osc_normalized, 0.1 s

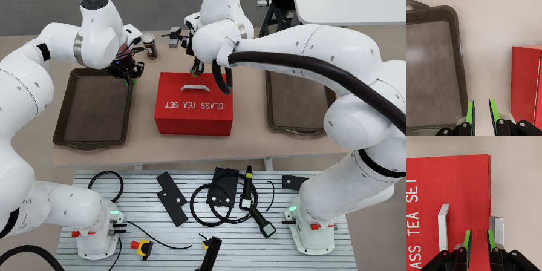R 482 4 175, 2 25 -97, 100 -9 0, 28. L 447 246 176, 0 0 -100, -1 -100 0, 25. Camera -151 -9 959, 42 0 -91, -4 -100 -1

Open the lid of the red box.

[-0.060, 0.005, -0.012, -0.003, 0.003, 0.002, 0.37, 0.000, 0.000, 0.000, 0.000, 0.000, 0.000, 0.42]
